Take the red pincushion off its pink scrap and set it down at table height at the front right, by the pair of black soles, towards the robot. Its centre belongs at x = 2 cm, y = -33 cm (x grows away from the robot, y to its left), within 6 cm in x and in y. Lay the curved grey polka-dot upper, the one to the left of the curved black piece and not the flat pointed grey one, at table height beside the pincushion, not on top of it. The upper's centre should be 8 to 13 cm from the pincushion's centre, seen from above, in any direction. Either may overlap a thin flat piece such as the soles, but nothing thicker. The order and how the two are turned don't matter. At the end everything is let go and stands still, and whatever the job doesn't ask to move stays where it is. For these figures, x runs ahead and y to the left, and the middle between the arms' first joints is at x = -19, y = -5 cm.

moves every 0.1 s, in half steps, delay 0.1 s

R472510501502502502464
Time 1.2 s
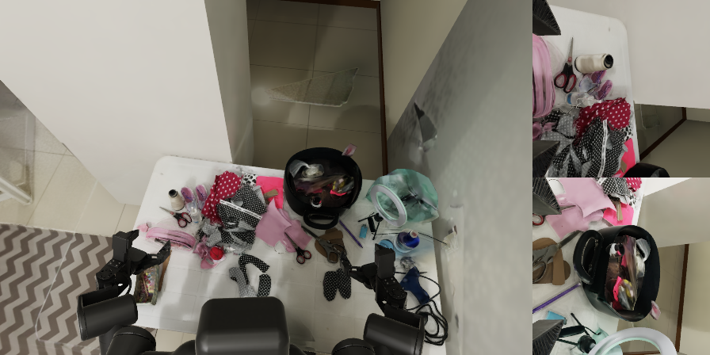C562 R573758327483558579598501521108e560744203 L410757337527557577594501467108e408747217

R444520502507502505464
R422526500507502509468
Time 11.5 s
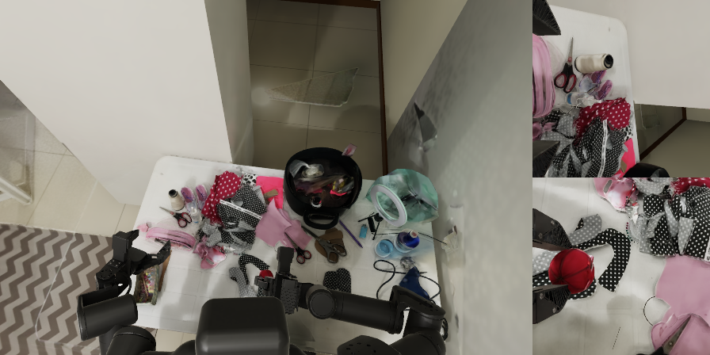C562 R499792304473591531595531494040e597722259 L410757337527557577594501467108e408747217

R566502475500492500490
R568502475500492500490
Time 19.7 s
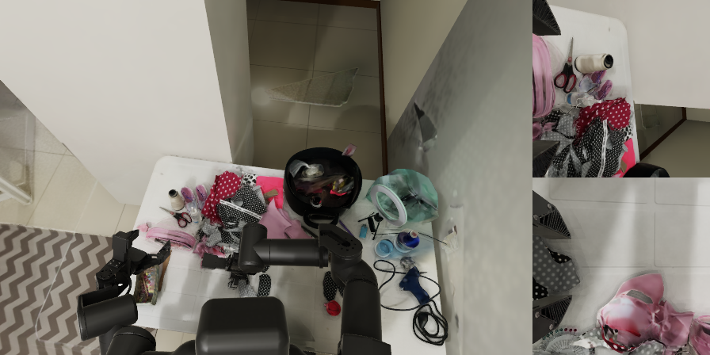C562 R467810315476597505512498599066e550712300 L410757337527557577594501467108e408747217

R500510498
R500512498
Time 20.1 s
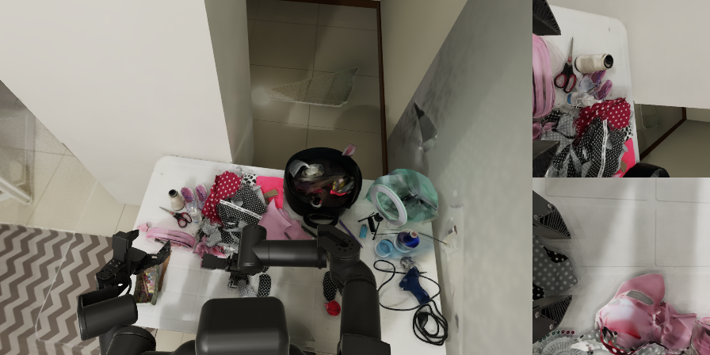C562 R466812315476597505512498599066e550713299 L410757337527557577594501467108e408747217

R500514498
R500508498
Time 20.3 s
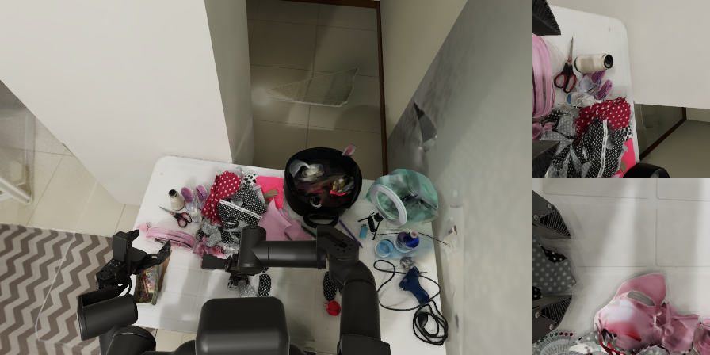C562 R466813315476597505512498599066e549713299 L410757337527557577594501467108e408747217

hold
hold
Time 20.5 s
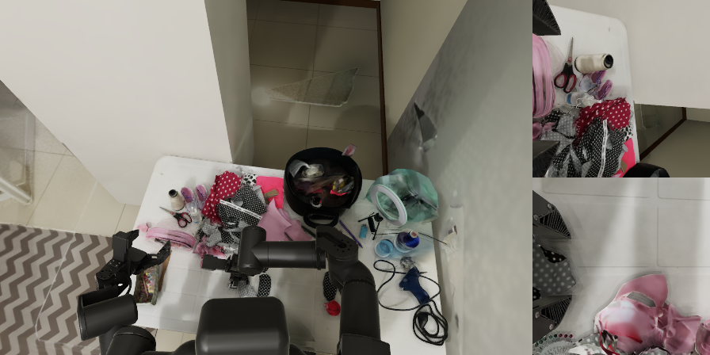C562 R466814315476597505512498599066e549714299 L410757337527557577594501467108e408747217

hold
hold
R500498500500500500460
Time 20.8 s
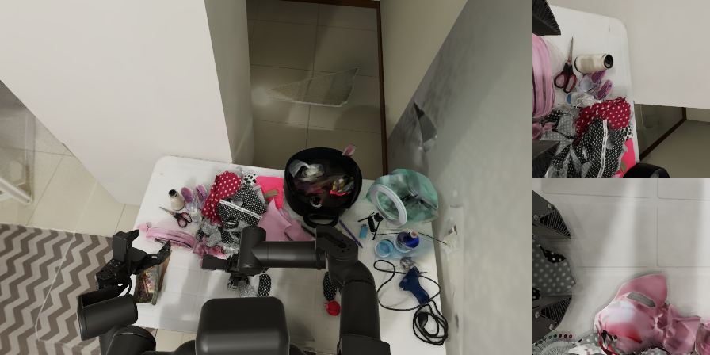C562 R466814315476597505512498599066e549714299 L410757337527557577594501467108e408747217

R500498500500500500460
R498498500500500500460
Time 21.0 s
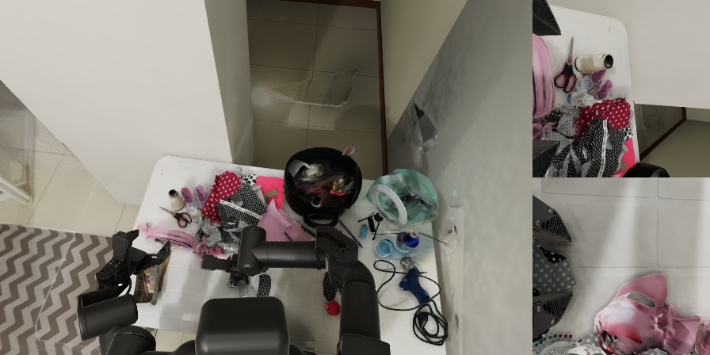C562 R466814315476597504512498599050e549714299 L410757337527557577594501467108e408747217

R500498500502500498460
R502498500502500498460
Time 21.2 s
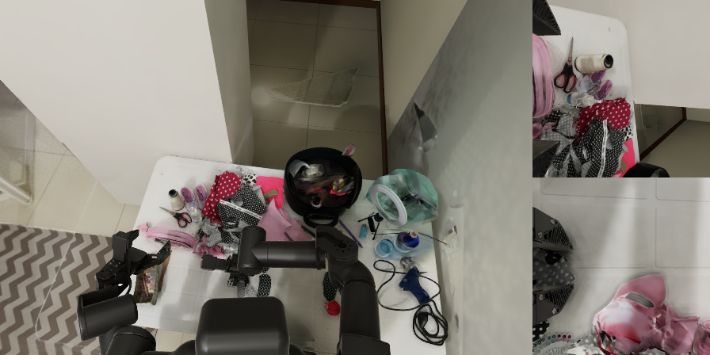C562 R466813315476597505512498599041e549714299 L410757337527557577594501467108e408747217

R500496500500500500460
R496488498
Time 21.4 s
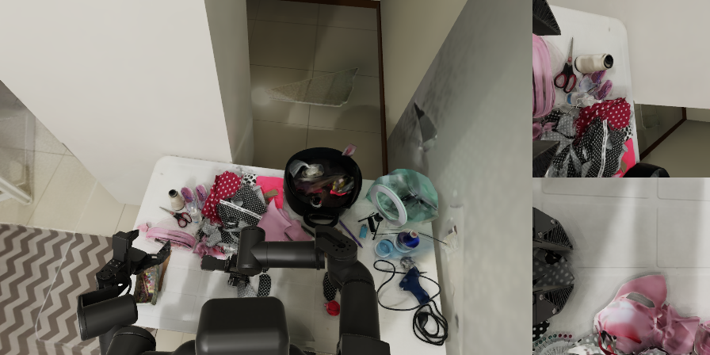C562 R466813315477597505511498599041e548714299 L410757337527557577594501467108e408747217

R492478499
R488452497
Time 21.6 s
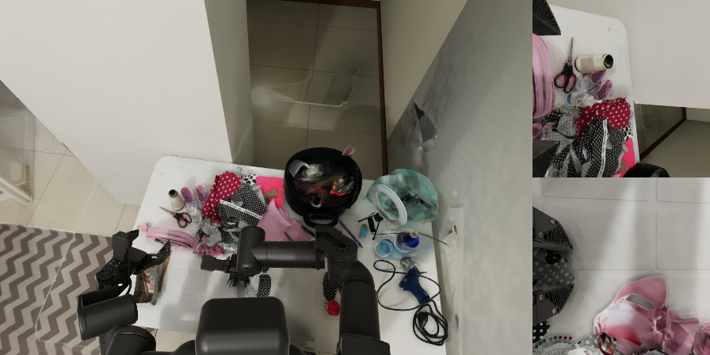C562 R466813314477597504512498599041e548713299 L410757337527557577594501467108e408747217

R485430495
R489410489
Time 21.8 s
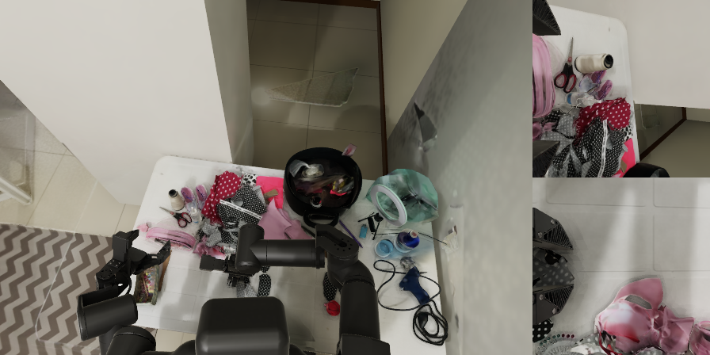C562 R466808313478597504512499599039e548712300 L410757337527557577594501467108e408747217

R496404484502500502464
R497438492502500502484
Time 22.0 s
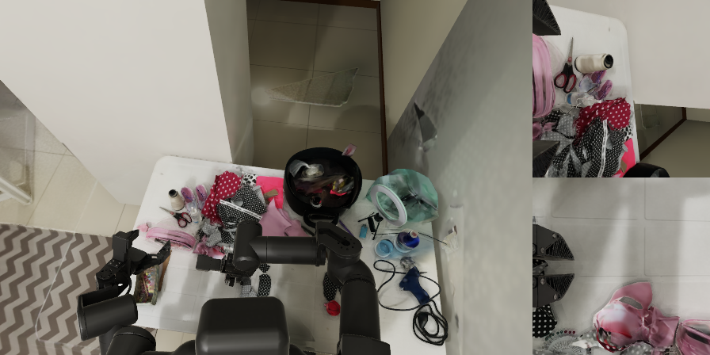C562 R465802311477597504512499599017e549711300 L410757337527557577594501467108e408747217

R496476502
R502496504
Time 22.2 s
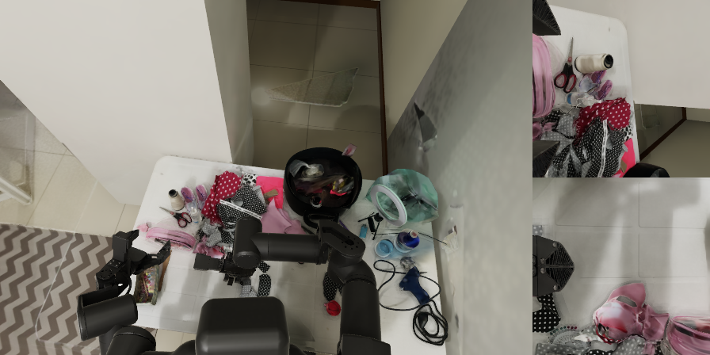C562 R464794310477597504512498599000e549710301 L410757337527557577594501467108e408747217

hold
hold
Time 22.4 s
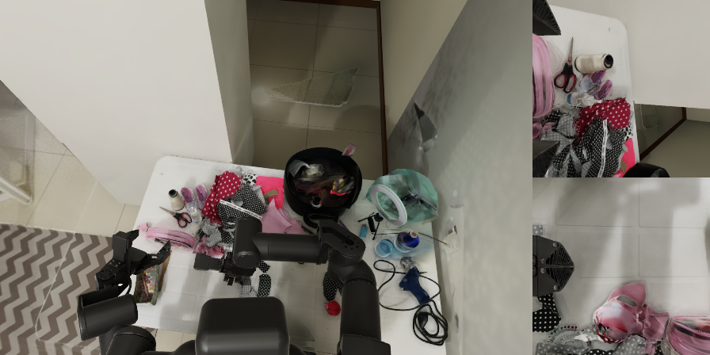C562 R464794310477597505512498599000e549710301 L410757337527557577594501467108e408747217

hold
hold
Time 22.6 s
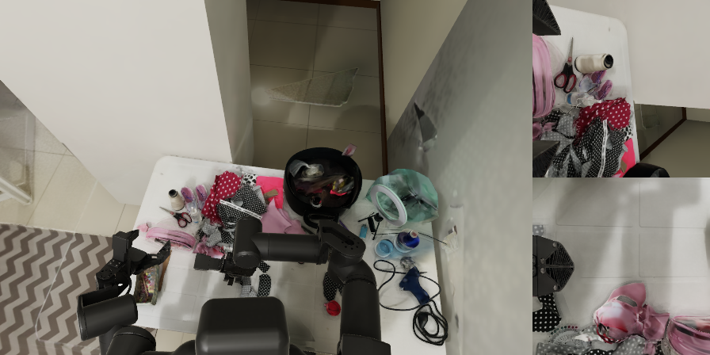C562 R464794310477597505512498599000e549710301 L410757337527557577594501467108e408747217

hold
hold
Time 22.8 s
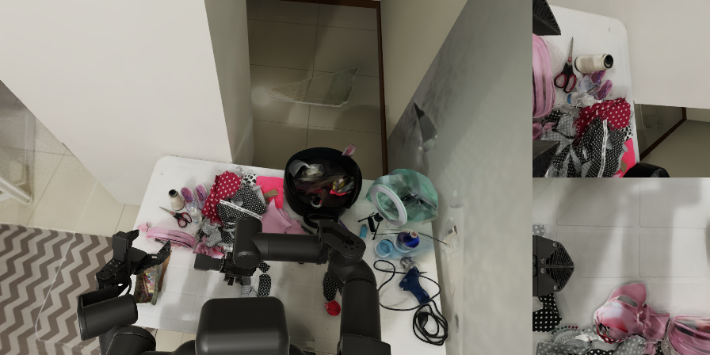C562 R465794310477597505512498599000e549710301 L410757337527557577594501467108e408747217

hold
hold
